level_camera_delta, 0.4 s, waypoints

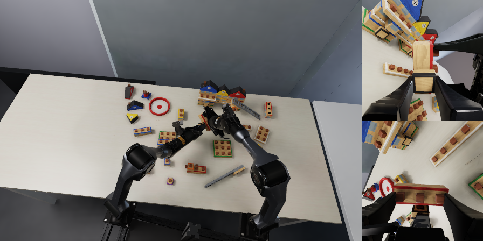R 163 906 542, -21 83 52, 50 55 -67, 77. L 125 929 524, 76 10 64, 42 -83 -36, 31. Camera 1056, 2 86 51, 100 -3 0

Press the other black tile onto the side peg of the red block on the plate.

R498500499500500500489 L500501504500500500489
